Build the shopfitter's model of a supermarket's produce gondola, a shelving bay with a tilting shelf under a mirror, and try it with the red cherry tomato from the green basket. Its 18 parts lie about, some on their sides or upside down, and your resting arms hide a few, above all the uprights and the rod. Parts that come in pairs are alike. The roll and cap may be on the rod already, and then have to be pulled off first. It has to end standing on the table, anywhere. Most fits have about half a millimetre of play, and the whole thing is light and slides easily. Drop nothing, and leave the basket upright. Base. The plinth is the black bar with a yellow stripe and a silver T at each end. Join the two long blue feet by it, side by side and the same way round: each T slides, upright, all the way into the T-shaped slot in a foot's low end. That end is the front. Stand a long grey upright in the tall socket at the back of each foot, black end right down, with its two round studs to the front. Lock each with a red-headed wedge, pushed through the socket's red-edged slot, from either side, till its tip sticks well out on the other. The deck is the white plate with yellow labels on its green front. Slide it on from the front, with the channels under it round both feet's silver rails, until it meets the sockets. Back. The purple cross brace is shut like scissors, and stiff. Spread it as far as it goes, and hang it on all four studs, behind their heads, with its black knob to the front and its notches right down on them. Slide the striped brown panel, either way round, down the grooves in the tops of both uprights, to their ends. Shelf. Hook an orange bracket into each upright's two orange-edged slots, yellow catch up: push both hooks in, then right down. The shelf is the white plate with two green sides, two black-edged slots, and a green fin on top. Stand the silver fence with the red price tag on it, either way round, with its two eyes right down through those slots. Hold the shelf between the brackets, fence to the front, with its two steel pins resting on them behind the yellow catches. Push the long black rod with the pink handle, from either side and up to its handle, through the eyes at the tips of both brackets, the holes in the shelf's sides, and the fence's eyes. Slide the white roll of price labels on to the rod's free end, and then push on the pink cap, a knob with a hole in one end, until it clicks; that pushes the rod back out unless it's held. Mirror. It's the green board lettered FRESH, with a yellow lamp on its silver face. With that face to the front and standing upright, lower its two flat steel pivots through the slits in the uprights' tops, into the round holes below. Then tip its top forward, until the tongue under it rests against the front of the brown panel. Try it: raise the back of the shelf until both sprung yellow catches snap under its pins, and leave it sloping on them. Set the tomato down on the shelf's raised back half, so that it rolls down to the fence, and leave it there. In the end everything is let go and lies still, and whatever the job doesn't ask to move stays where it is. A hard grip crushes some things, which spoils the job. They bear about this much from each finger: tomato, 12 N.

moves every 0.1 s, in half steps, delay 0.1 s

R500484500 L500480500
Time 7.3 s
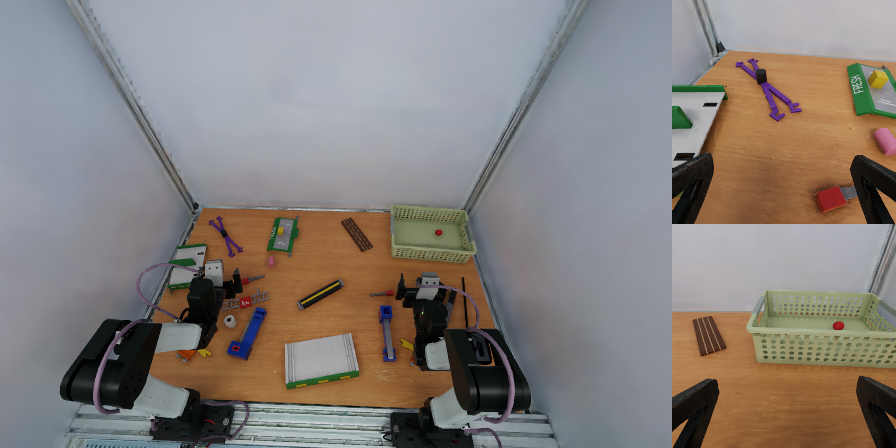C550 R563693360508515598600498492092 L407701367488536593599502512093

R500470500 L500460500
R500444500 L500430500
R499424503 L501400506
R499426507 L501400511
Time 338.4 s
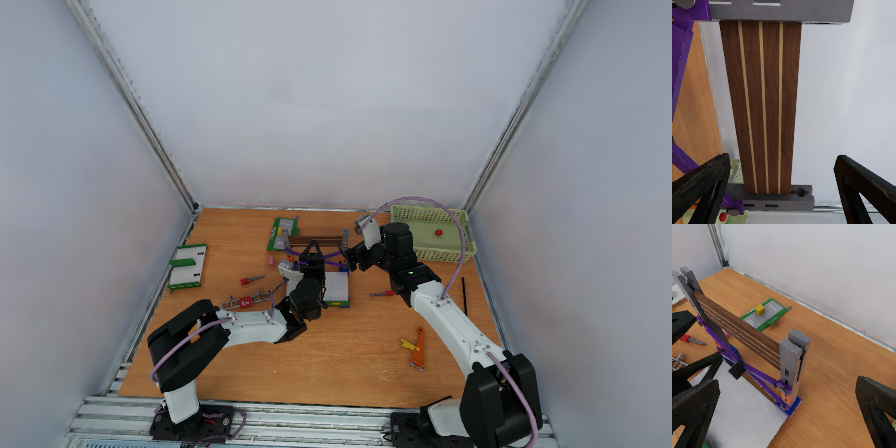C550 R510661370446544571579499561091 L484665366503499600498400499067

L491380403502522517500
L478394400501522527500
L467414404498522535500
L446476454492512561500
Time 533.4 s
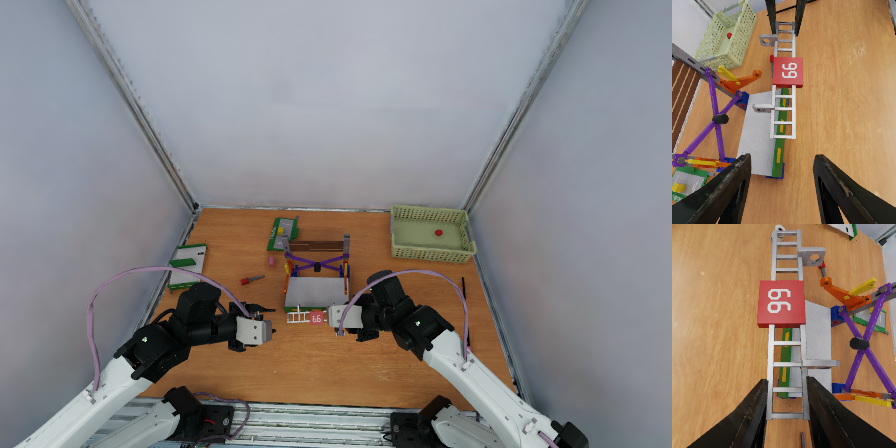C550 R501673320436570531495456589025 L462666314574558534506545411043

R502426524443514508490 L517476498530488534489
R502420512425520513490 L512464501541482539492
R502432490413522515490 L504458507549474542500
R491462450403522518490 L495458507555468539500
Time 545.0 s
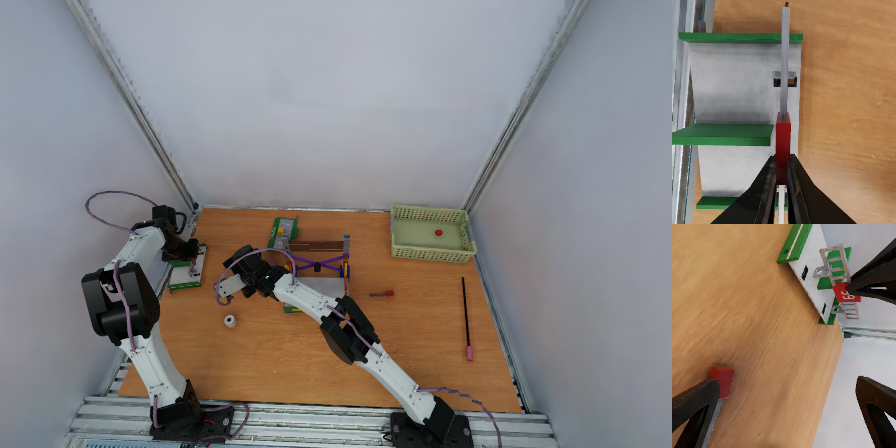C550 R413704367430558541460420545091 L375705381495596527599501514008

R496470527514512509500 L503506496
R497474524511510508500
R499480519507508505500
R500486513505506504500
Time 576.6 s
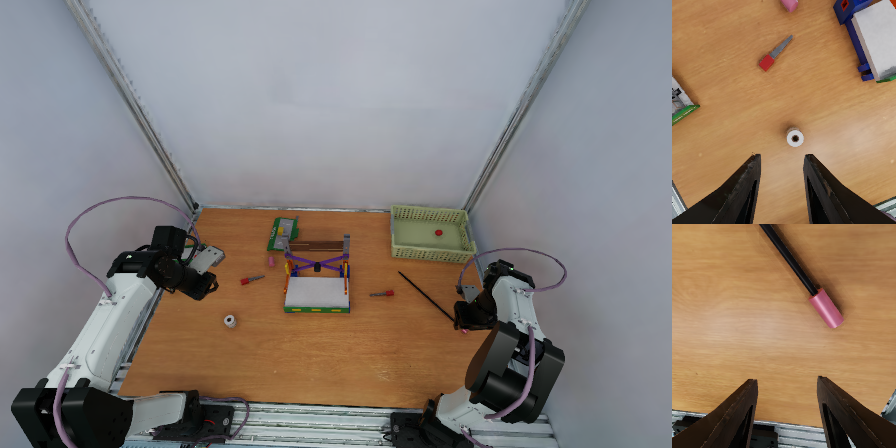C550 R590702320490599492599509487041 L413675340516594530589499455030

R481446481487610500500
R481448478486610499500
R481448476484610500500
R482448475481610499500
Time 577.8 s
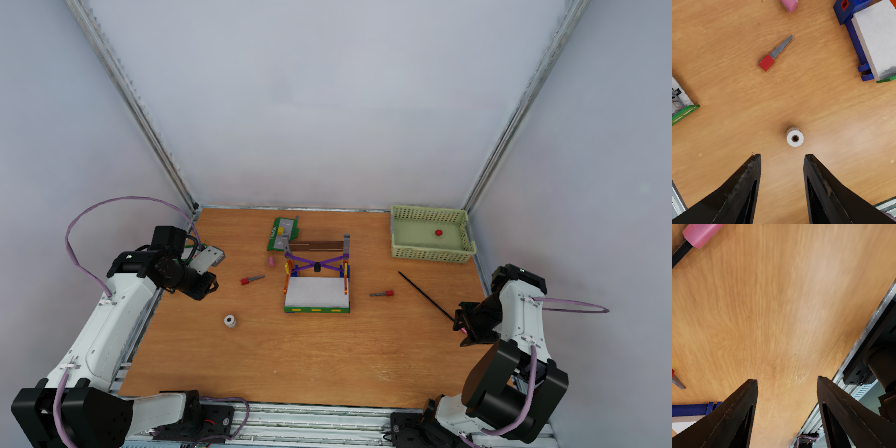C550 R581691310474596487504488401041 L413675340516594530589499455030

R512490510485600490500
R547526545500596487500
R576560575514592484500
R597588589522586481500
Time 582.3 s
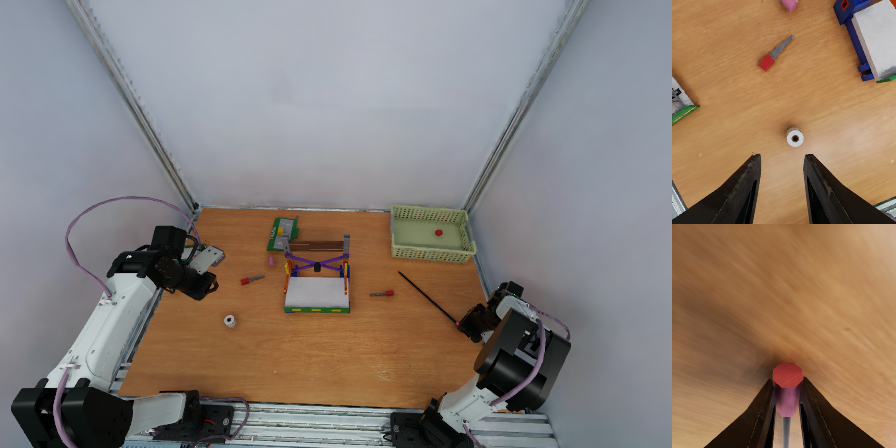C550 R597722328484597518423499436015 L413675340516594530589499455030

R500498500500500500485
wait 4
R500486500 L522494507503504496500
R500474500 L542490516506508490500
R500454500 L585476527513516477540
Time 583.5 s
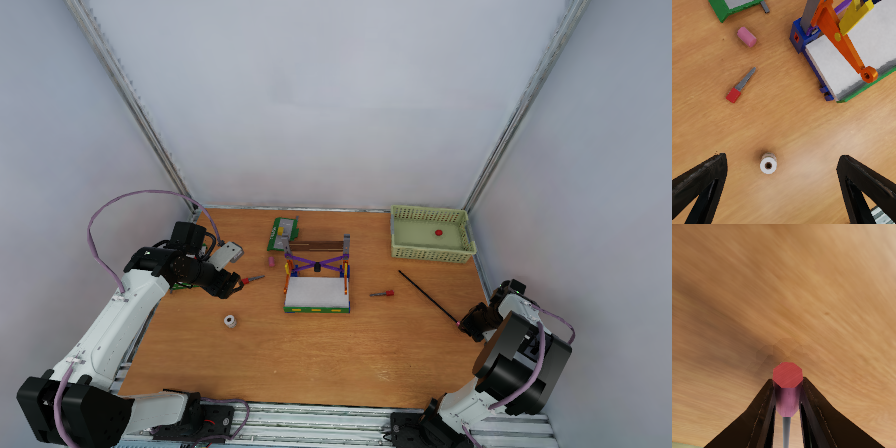C550 R597716328483597517423498436016 L434671344535588532580490441086

R487450514518486495490 L684422506513538439506
R466450525536470490490 L681416487510540438500
R447450533550456487490 L681412473505542438500
R437450547566442483490 L671418459501542443500
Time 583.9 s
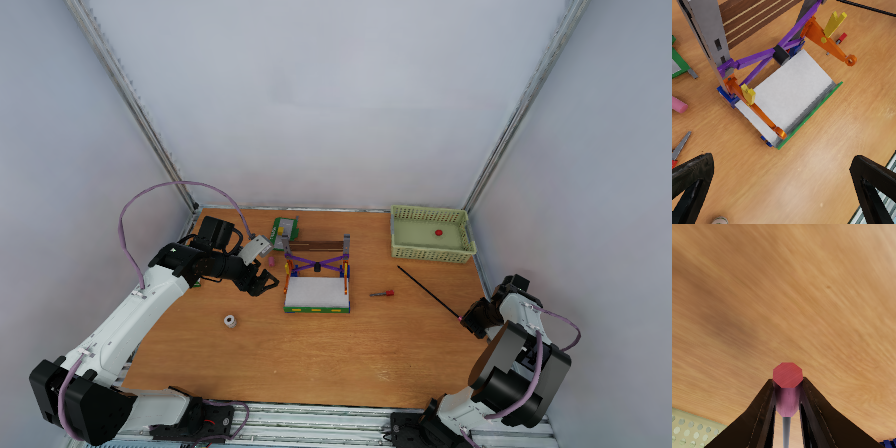C550 R595711328485596523427505432015 L457665343558577527565476427092

R445444566579432478490 L663420453496542446500
R462442577585432473490 L641474475483524459500
R473438585589432468490 L621522497471508470500
R477434580587434467490 L600578521460490485500
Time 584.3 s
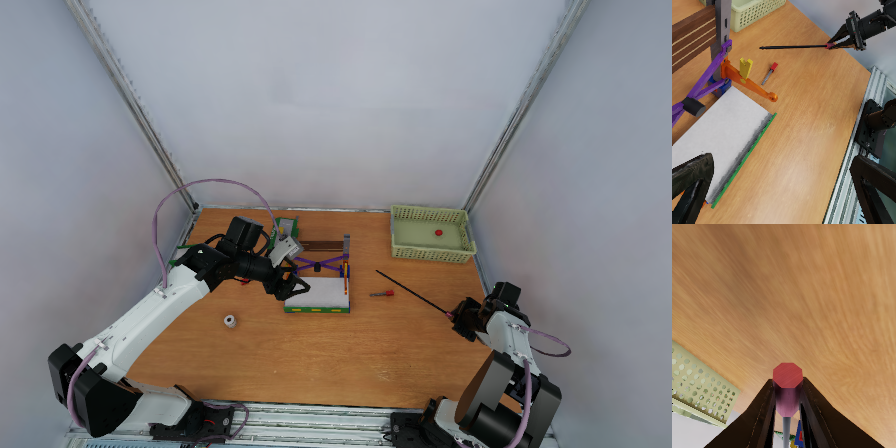C550 R586707332483588545449531420016 L480659337576564512544462419092

R479428575585438464490 L587612531457478496500
R480426565579442462490 L571620526457474500500
R480424556575448462490 L557610522463474504500
R475428547564456468490 L540574519476478502500
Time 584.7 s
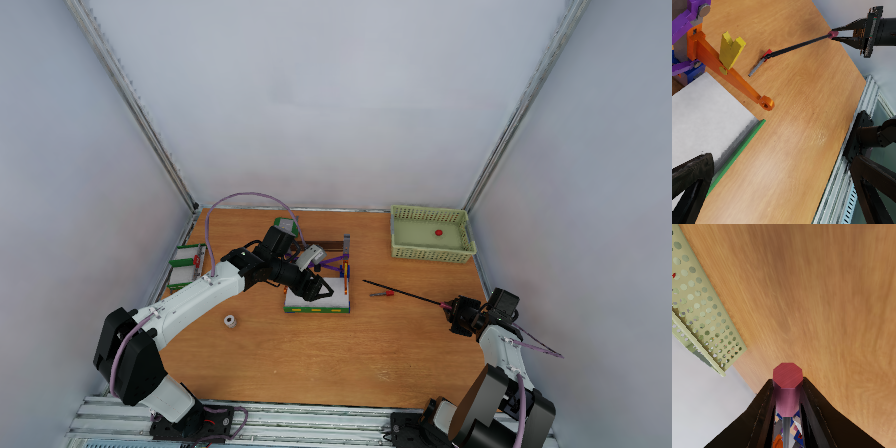C550 R582702340479571567478563426016 L493679340575567502551444435092

R471434538555464471490 L527548517486482499500
R469444530542472477490 L516524512494488497500
R470452525534480484490 L510510506498492496500
R485460522526486489490 L506506503
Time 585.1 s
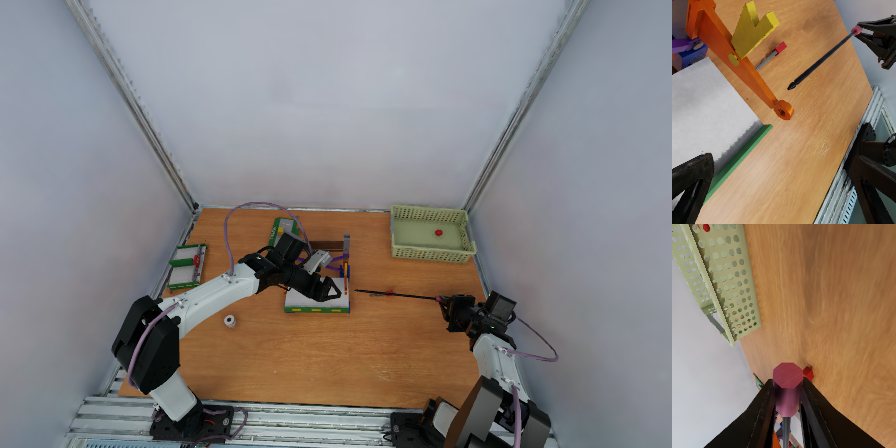C550 R578698342476562574492575434016 L496685341574567503556441442092

R494466519520490491490 L505506502
R498468517518492495490 L504508498
R497470515518492495490 L504508498
R499470514518492495490 L504506498
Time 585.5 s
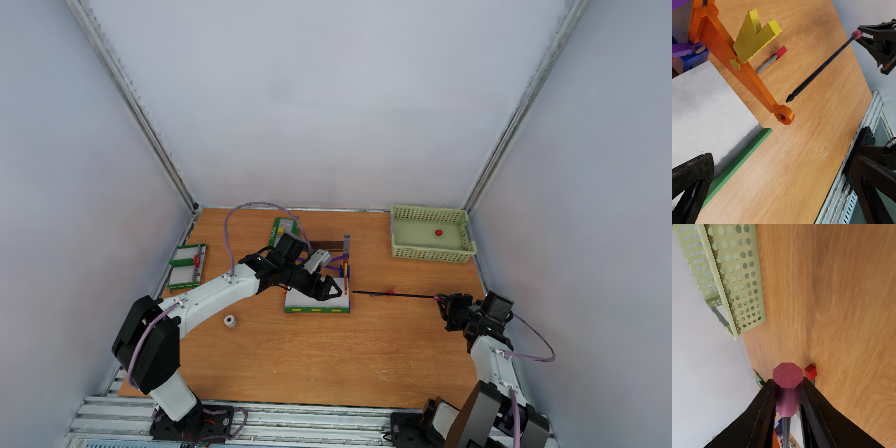C550 R577697343476560576494577437016 L496685342574567504556440443092

R499472514516492496490 L502502499
R498474513513494495490
R500480509510496497490
R501486506507498496490
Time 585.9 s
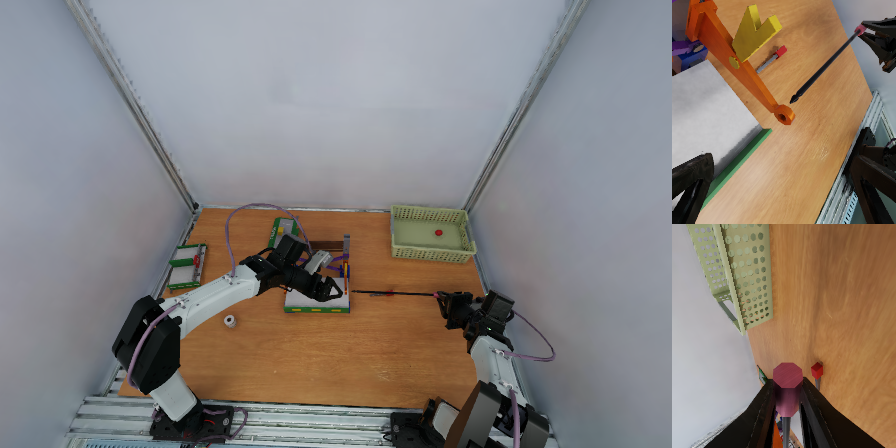C550 R576695344474557578496580440016 L496685342575566504556440443092

R502492504
hold
hold
hold
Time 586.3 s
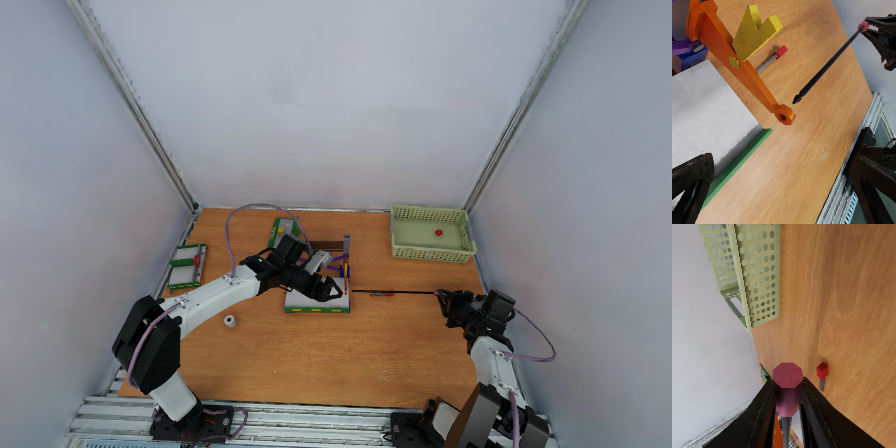C550 R576694345474555579498582443016 L496685342575566504556440443092

hold
R496502500
R488504499498500501490
R487504500
R488506499
R492508498
R492510498
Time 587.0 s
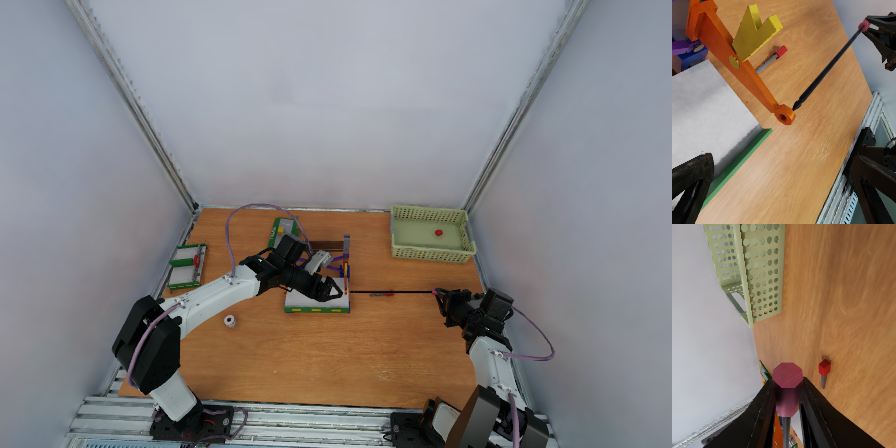C550 R575693345473554580500583444016 L496685342575566504556440443092

R489510497
R487512498496504502490
R489514497495504503490
R494514497494506501490
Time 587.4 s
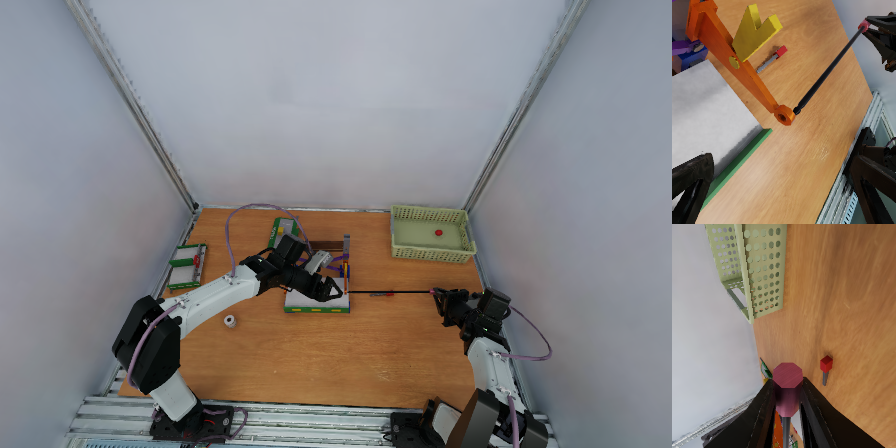C550 R573693345472554580500583444016 L496685342575566504556440443092

R498512496494506501490
R503512496496506500490
R503514496496506500490
R503514496494506501490
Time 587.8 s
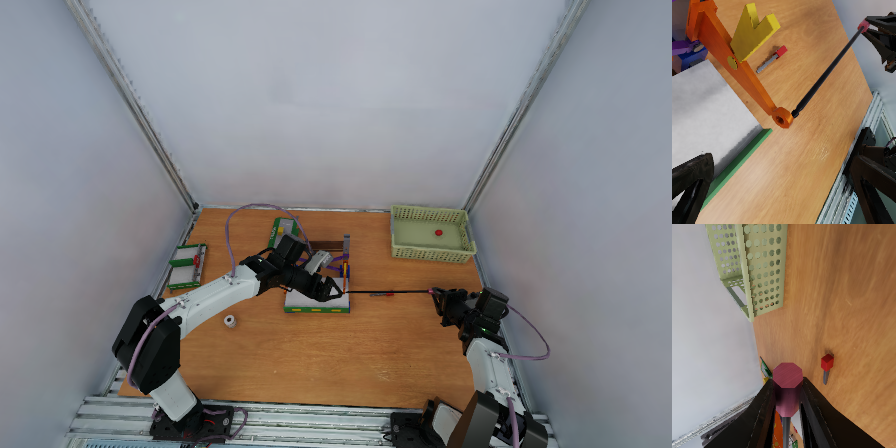C550 R572692346472554580500583444016 L496685342575566504556440443092

R503514496494506501490
R503512496496506502490
R501510497
R501506497
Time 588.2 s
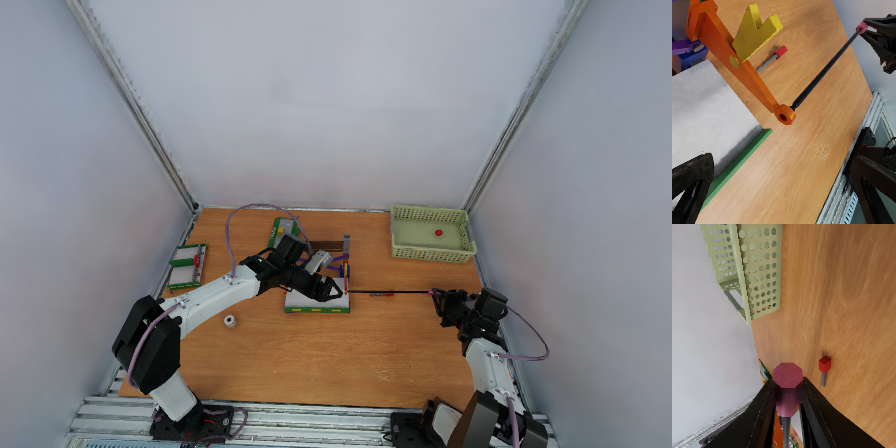C550 R572694345473555579499582443016 L496685342575566504556440443092

hold
R501496502
R501496502
hold
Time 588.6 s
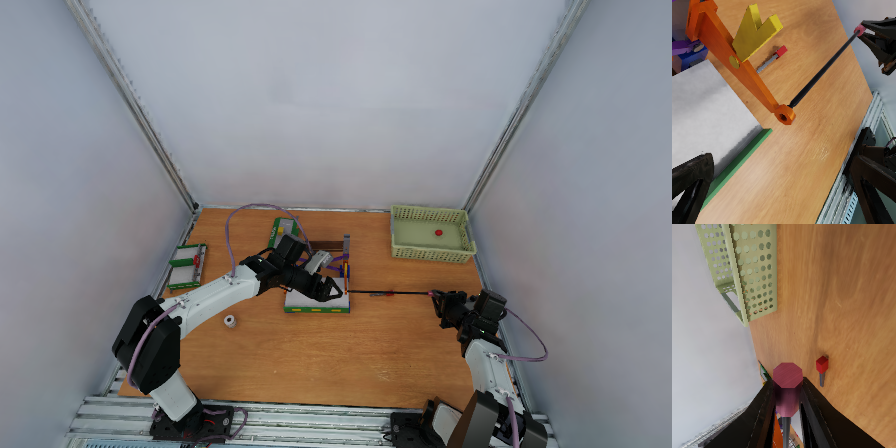C550 R572695345474555579498582442016 L496685342575566504556440443092

hold
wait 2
L499494494498500505500
L495486487496500509500
L487466468493500520460
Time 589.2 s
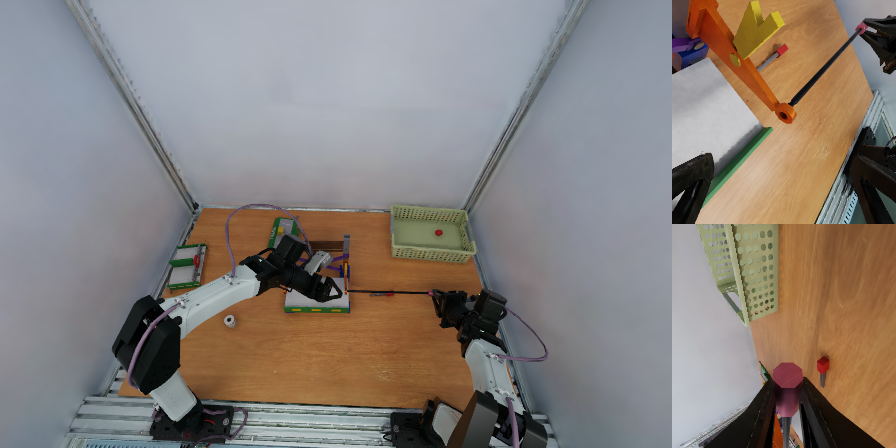C550 R572694345474555579498582443016 L496686341574568503557440444092

L483442452492500527460
L468412431494500535460
L447400410491500543481
L416398393489500551486
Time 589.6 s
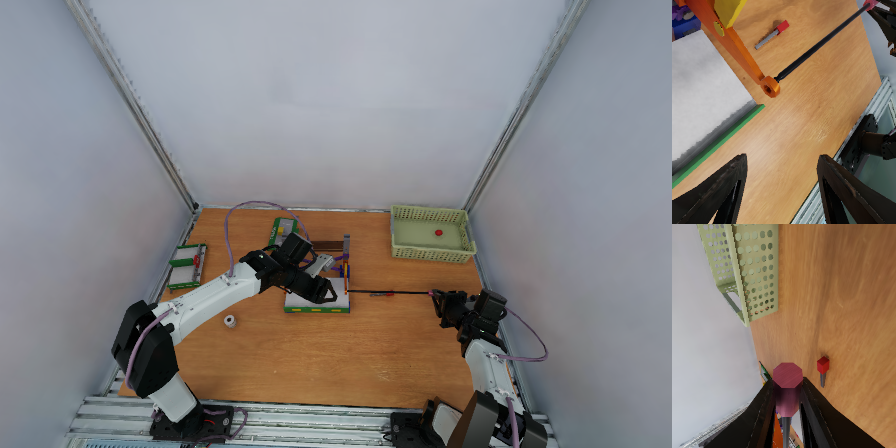C550 R572694345474555579498582443016 L495680334564576499564446445043

L395402384487498557500
L379430410484484559500
L373452436483472557500
L376484498483444550500
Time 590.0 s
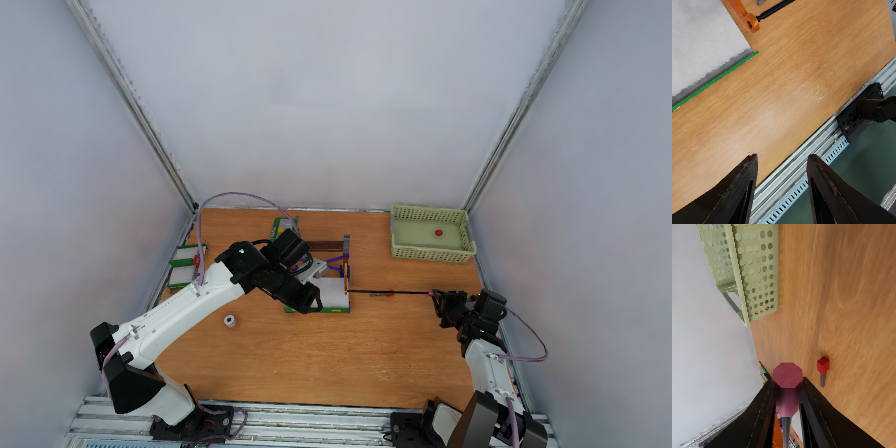C550 R572694345474555579498582443016 L484664320547588496574459447035

L385504543485424544500
L389512580489406538500
L392512599494398531500
L395514600495396530500
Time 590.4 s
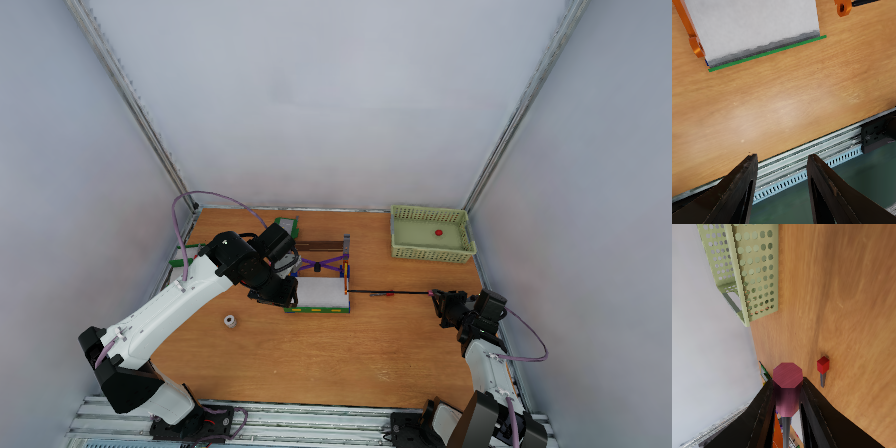C550 R572694345474555579498582443016 L467664326527596503595474483035

L393518596496396527500
L390512591500394525500
L385510586503394526500
L379506579504392525500
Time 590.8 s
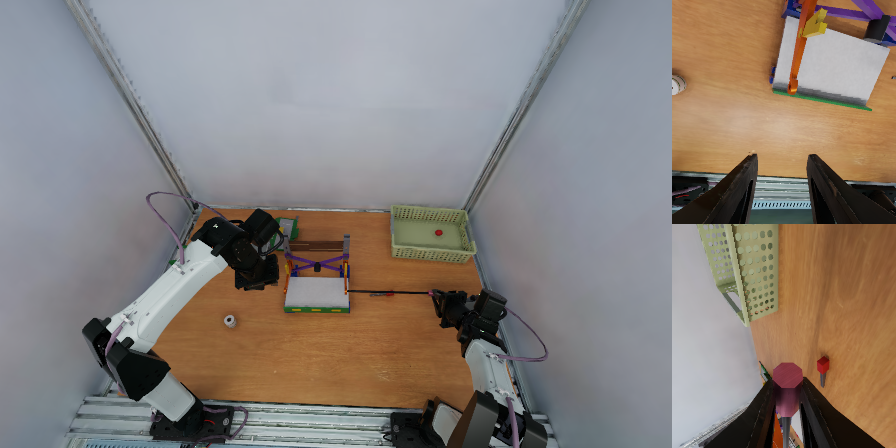C550 R572694345474555579498582443016 L452667339512599511594485531035

L374506574504392525500
L367506565507392526500
L362504560509392525500
L359500550510394527500
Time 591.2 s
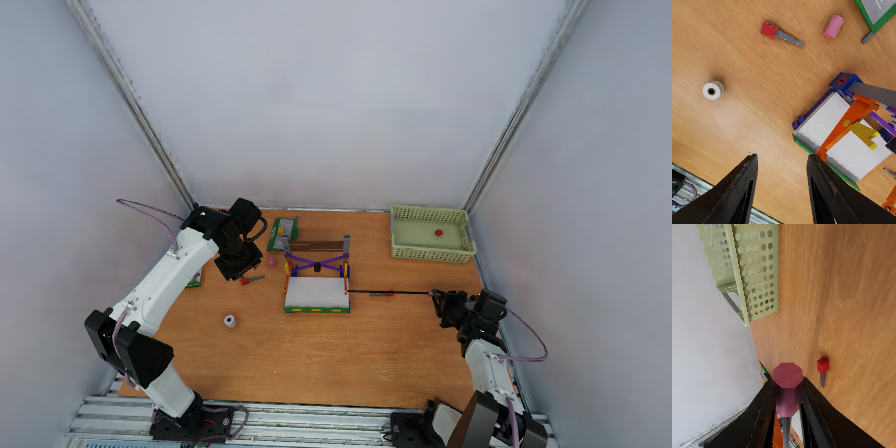C550 R572694345474555579498582443016 L434669349495599514568493573035

L356498545512394527500
L352496536513394529500
L349496527514394531500
L346494517517394532500
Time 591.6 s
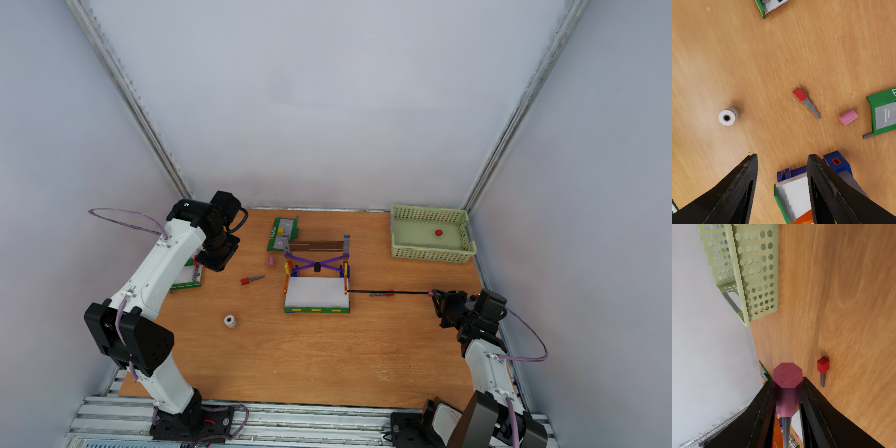C550 R572694345474555579498582443016 L418670355481597513531493595035

L345492511518396533500
L346492505519402535500
L347492507518406538500
L365518536507436542500
